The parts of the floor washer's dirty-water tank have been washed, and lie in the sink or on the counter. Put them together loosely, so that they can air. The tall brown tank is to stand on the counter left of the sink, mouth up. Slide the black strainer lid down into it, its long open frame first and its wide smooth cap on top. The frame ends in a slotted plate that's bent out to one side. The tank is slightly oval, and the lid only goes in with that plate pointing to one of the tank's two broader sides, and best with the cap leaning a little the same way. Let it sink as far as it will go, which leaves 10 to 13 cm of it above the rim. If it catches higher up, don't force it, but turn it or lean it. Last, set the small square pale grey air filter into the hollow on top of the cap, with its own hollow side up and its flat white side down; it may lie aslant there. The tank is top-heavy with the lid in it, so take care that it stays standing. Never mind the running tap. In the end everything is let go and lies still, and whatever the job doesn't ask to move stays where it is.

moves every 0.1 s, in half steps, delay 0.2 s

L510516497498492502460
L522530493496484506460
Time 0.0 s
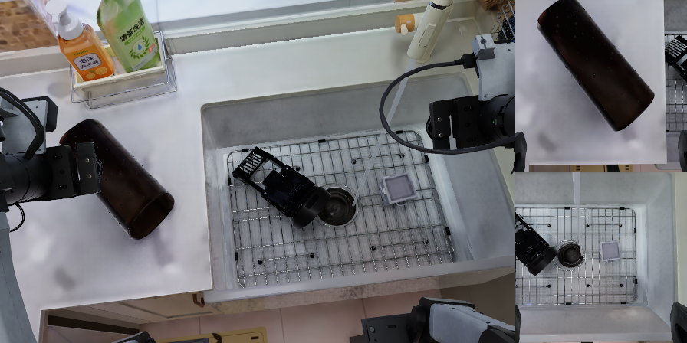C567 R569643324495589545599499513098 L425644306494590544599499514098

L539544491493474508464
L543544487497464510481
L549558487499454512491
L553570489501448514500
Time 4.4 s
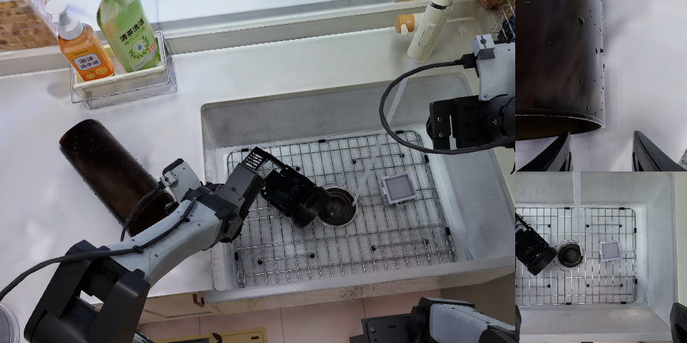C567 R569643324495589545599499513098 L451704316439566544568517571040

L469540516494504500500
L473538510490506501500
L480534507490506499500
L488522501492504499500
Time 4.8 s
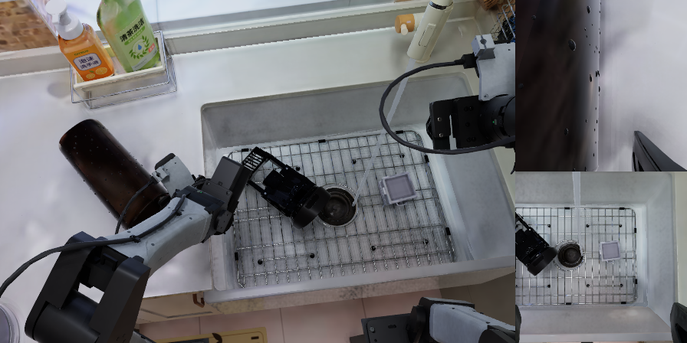C567 R569643324495589545599499513098 L445708321438564545567514573040

L492512495494502502500
L498508496
L500508496
L500506498
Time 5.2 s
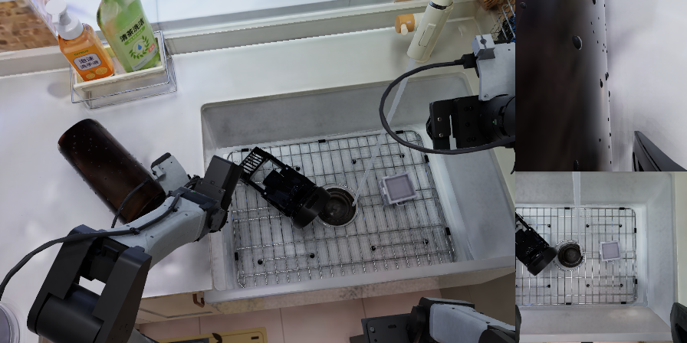C567 R569643324495589545599499513098 L443710322438565544568516572040

L500506498
L500506498
L500506498
L502504498
L502504498
L502504498
L502504498
L502504498
L500504498
L500504498
L502504498
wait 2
L502504500498502498460
L502504500498502498460
L502502500498502498487
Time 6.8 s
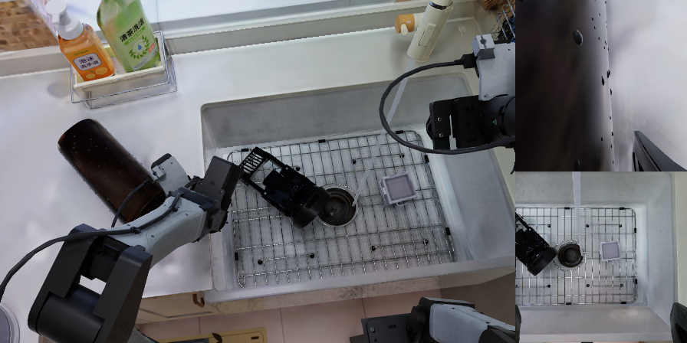C567 R569643324495589545599499513098 L443710322438565544568517571027

L502502498498500498492
L500502498498500498492
L502502498498500498492
hold
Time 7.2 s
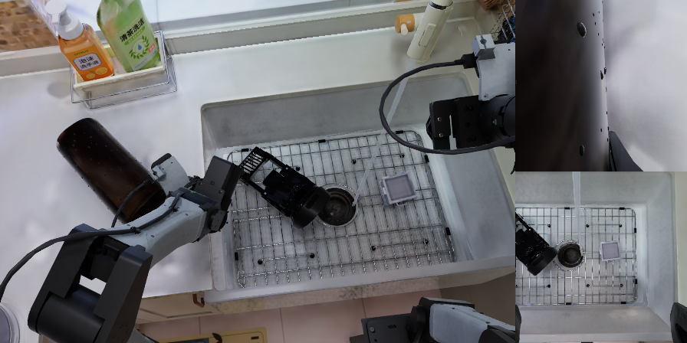C567 R569643324495589545599499513098 L443710322438565544568517571009

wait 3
L499464508504500500492
L499424518510498501492
L499396508500506504493
L502378504496514504493
L494374496485524513493
L491376491475534518493
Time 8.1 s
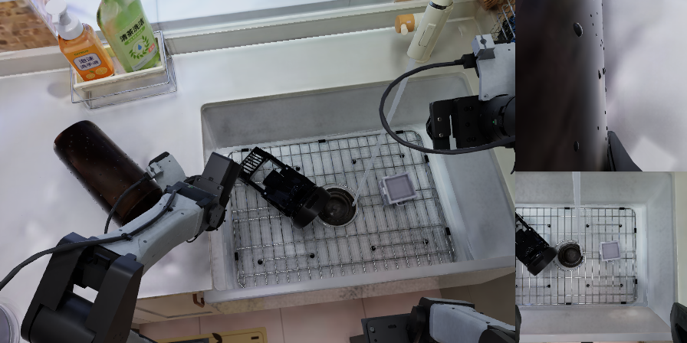C567 R569643324495589545599499513098 L443704318438569538569526567008

L485384487468542524493
L485388487466546526493
L481390489464550528493
L481392491464552530493
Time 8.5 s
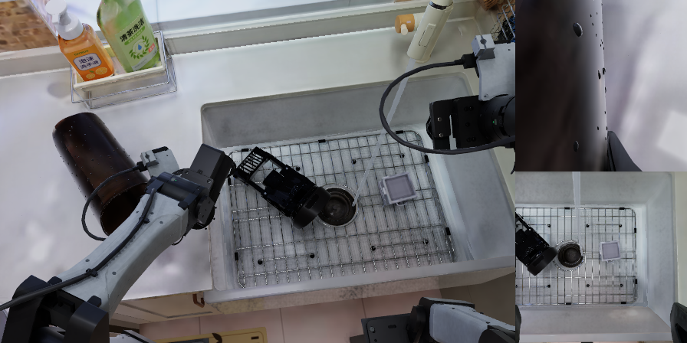C567 R569643324495589545599499513098 L441691310439573531577547543008

L476392492466552530493
L476392494466554532493
L472390496466554532493
L470390498466554534493
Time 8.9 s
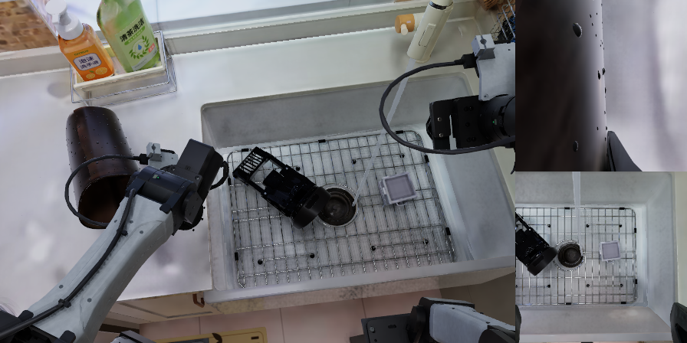C567 R569643324495589545599499513098 L438682305438574527578562510008

L468388502468556536493
L468386504469556538493
L468386504469556538493
L468386504469556538493
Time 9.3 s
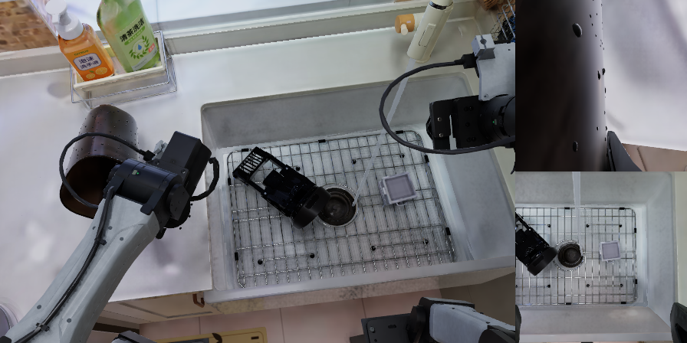C567 R569643324495589545599499513098 L434671301436573524564568465008

L470388506467558538493
L472390506468558536493
L477398511466560534493
L481406513464560532493
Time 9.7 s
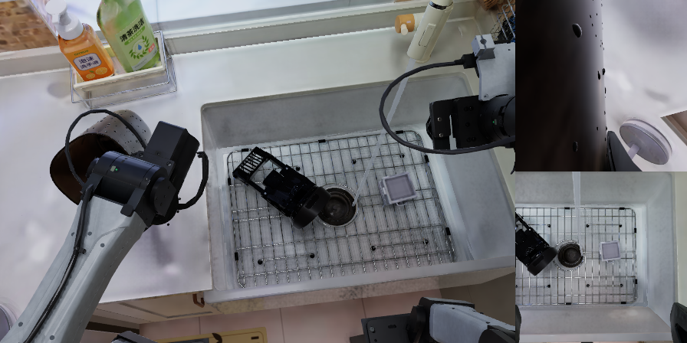C567 R569643324495589545599499513098 L431660301433570525539561431008

L489420515460562525493
L495432518458564521493
L501444518457564519493
L505452518455564517493
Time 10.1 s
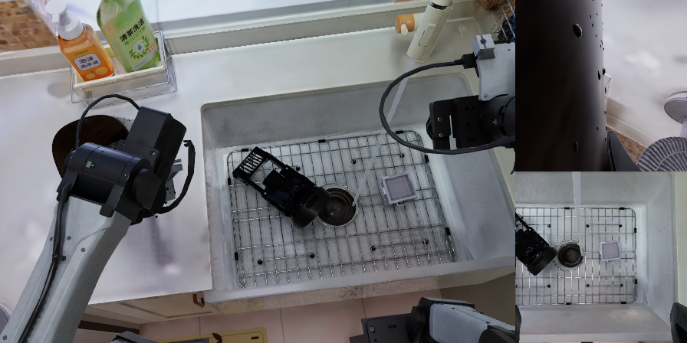C567 R569643324495589545599499513098 L430651302435570529508544411008

L505462518459560513493
L507468518465556510493
L509474517472548506493
L509478517476542504493
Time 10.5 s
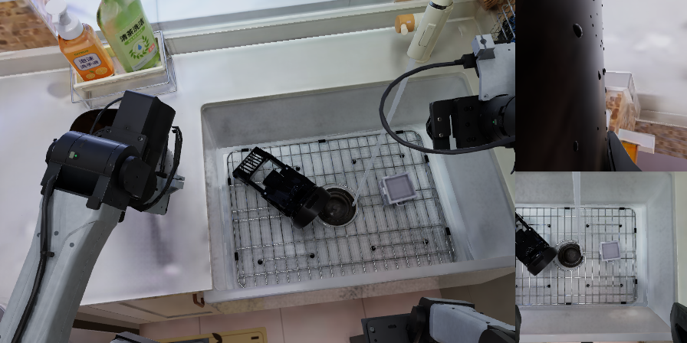C567 R569643324495589545599499513098 L430649304439574529477519405008

L509478515482534501493
L507480511488528501493
L506486506494520500493
L504492504498512500493
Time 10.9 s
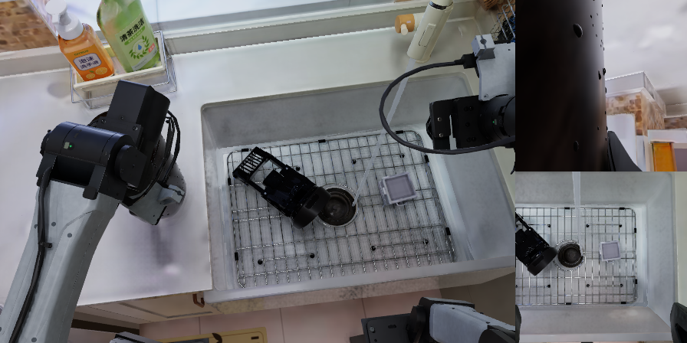C567 R569643324495589545599499513098 L431649306443577528459503409008

L502490504504506500493
L502488504506502498493
L502488504506500498493
L502488506508500499493
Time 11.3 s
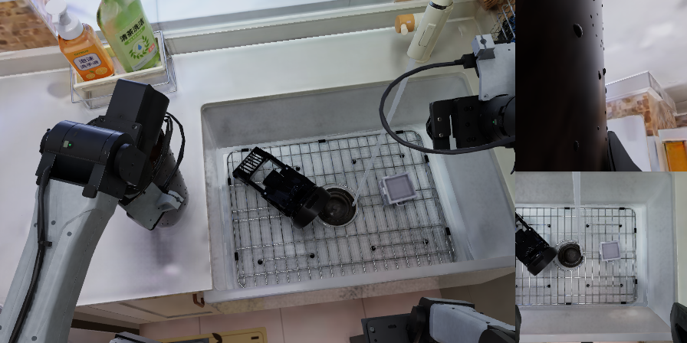C567 R569643324495589545599499513098 L432649306444578528454499411008

L502488506508500499493
L500486504508500499493
L500486504508500499493
L502488504508500499493
L500486504508500499493
L500486504508500499493
L500486504508500499493
L500486504508498499493
L500486504508498499493
L500498502512498499493
L498508500516498497493
L496518498514498497493
L495514490514498499493
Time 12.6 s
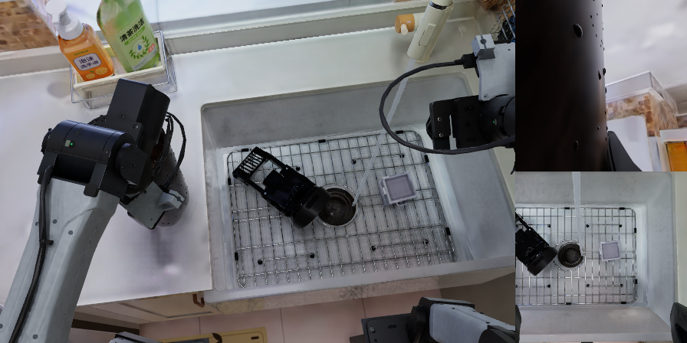C567 R569643324495589545599499513098 L432651307444578529454500411008

L497512492514498499493
L496514494512498499493
L496514496512498499493
L496512496512498499493
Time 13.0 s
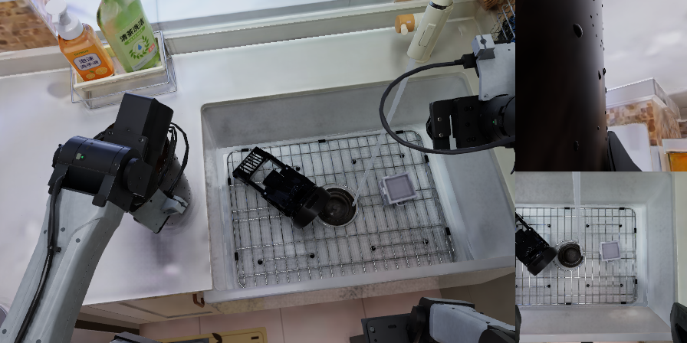C567 R569643324495589545599499513098 L432657307445578531454502411008

L496504494510498499493
L496500496510498499493
L498504496502500500493
L498508496494500502493
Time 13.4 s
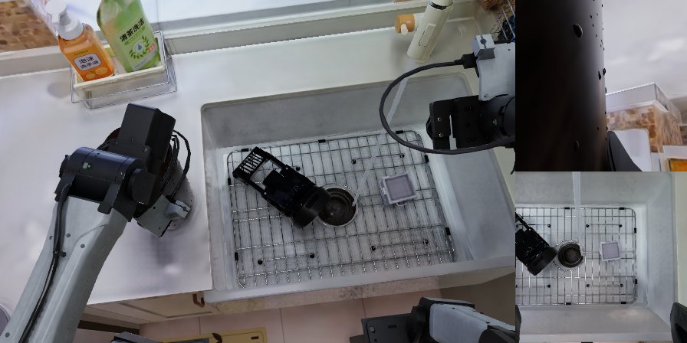C567 R569643324495589545599499513098 L432660307445577532454504411008

L498508498
L498506498
L500506500
L500506500
L500506500
L500506500
L500506500
L500506500
L500506500
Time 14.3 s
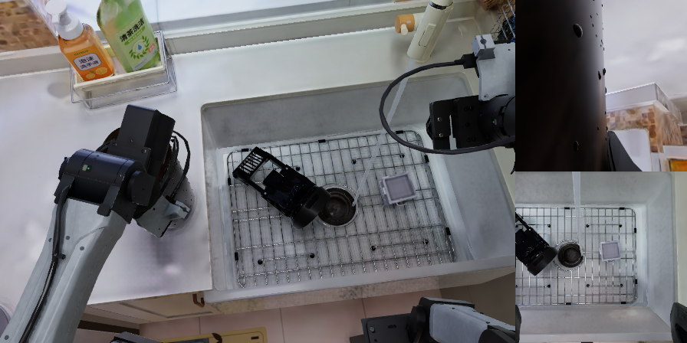C567 R569643324495589545599499513098 L432660307445577532454504411008

L500506498
L498506498
L498506498
L498506498
L498506498498500500540
L498506498498500500540
L500504498498500500540
